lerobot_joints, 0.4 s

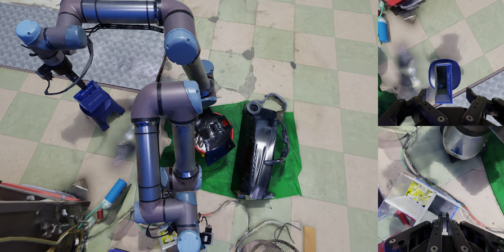R joints 24 -124 146 -112 -90 -46, 214 -476 110, 0 -1 -100, 32 95 -1, 9. L joints -65 -73 69 -86 -90 135, -498 -57 334, 1 0 -100, -95 32 -1, 88. Camera 171 -354 1132, -13 33 -94, 93 35 0
{"right_j1.pos": 24.4, "right_j2.pos": -123.9, "right_j3.pos": 146.1, "right_j4.pos": -112.0, "right_j5.pos": -90.2, "right_j6.pos": -45.8, "right_grip.pos": 10, "left_j1.pos": -65.1, "left_j2.pos": -73.2, "left_j3.pos": 69.0, "left_j4.pos": -85.9, "left_j5.pos": -89.6, "left_j6.pos": 134.7, "left_grip.pos": 100}

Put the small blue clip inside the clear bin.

{"right_j1.pos": 24.4, "right_j2.pos": -118.7, "right_j3.pos": 151.5, "right_j4.pos": -122.4, "right_j5.pos": -90.2, "right_j6.pos": -45.8, "right_grip.pos": 8, "left_j1.pos": -65.1, "left_j2.pos": -73.2, "left_j3.pos": 69.0, "left_j4.pos": -85.9, "left_j5.pos": -89.6, "left_j6.pos": 134.7, "left_grip.pos": 100}
